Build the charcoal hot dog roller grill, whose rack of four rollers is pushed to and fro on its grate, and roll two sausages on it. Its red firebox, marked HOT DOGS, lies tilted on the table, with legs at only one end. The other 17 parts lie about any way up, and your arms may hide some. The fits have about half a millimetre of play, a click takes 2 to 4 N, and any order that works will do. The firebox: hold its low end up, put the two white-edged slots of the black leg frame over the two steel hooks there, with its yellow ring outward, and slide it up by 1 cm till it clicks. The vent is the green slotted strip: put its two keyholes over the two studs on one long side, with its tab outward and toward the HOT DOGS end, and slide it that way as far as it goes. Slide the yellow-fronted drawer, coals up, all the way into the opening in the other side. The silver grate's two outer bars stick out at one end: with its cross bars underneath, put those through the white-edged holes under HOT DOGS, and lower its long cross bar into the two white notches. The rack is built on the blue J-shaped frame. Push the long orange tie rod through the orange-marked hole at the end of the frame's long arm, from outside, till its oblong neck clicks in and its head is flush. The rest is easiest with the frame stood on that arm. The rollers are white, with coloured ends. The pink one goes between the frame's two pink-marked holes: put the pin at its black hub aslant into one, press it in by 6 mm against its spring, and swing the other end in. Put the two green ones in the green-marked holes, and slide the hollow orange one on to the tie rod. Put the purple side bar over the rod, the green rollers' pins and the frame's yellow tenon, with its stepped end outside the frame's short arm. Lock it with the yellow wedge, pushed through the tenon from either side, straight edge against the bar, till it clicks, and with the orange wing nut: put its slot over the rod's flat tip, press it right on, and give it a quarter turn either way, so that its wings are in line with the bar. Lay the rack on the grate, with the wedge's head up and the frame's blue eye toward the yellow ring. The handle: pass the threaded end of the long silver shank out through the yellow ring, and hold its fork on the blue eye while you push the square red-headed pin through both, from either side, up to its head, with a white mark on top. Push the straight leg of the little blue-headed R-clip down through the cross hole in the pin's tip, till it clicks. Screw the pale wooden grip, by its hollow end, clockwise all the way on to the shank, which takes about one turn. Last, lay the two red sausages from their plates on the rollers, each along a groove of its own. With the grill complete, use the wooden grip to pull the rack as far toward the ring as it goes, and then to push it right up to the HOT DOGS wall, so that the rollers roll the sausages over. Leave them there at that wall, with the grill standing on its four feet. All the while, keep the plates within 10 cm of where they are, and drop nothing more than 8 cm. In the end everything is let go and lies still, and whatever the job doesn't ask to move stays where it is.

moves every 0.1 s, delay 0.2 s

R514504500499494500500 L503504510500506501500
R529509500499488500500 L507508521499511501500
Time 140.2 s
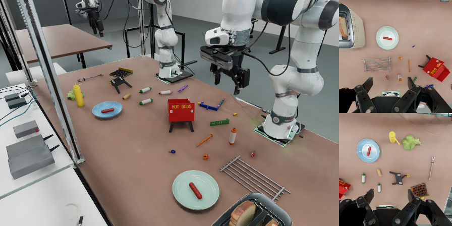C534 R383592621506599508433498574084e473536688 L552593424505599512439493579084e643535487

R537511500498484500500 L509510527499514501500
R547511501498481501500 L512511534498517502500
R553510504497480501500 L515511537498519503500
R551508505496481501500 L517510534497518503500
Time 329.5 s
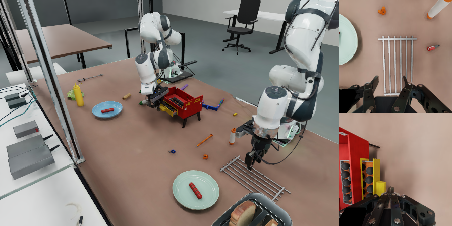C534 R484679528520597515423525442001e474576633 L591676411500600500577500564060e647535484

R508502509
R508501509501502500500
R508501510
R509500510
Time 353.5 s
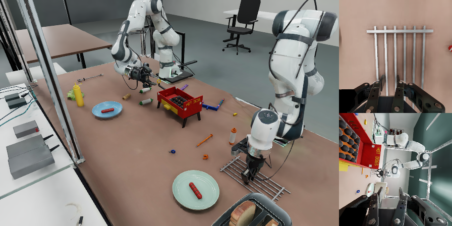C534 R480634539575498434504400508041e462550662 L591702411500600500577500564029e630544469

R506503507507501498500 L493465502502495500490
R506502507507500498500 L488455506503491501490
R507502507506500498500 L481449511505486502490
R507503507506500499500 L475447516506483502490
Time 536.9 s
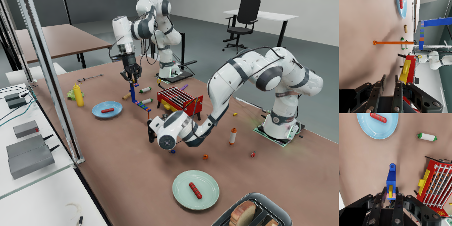C534 R452637527517597481573501569022e476552653 L495682501496537593492407537022e592587462

hold
hold
hold
hold
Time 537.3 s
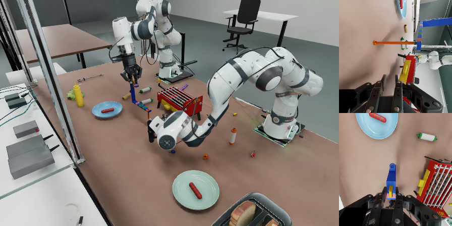C534 R452638527518597481573500569022e476552652 L495682501496537593492407537022e592587462

hold
R499501499
hold
hold
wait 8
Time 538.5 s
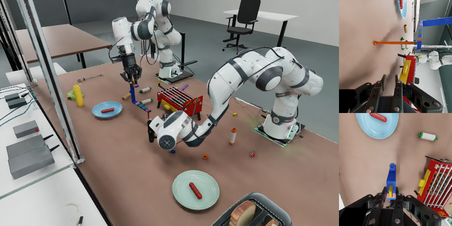C534 R452638526517597481573501569022e476552652 L495682501496537593492408537022e592587462

hold
hold
hold
hold
hold
hold
hold
R500500502
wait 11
R500498501
R501498501
R501498501
R501498501
R501498501
R501498501
R501498501
R501498501
hold
hold
hold
hold
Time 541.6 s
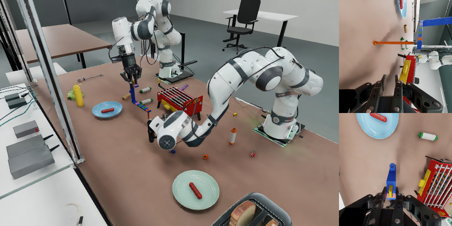C534 R452638526517596480573501569022e476552652 L495682501496537593492408537022e592587462

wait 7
R501502500
R501503500
R501503500
R500502500
hold
hold
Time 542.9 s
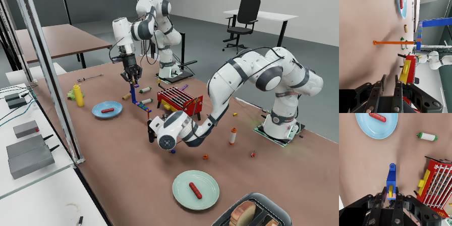C534 R452638527518597481573500569022e476552653 L495682501496537593491408537022e592587462

hold
R499502499
R499504498
R499504499
R499503499
R499502499
R499501498
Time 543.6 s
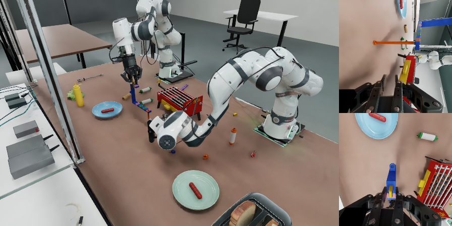C534 R452639527517597481573501569022e476552653 L495682501496537593491408537022e592586462

R499501498
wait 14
R499503499
R499505498
R500504499
R500503499
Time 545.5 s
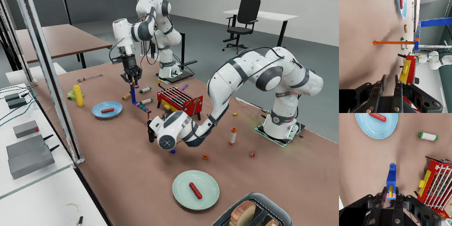C534 R452640527517597481573501569022e476552652 L495682501496537593491408537022e592586462

hold
hold
hold
R500501500
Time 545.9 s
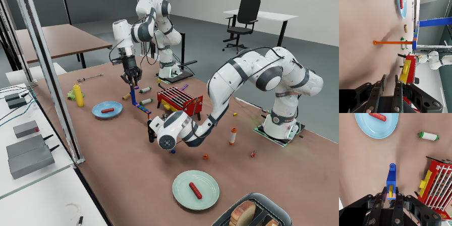C534 R452641526517597481573501569022e476552652 L495682501496537593491408537022e592586462

R500504500
R500504500
R500503500
R500502500
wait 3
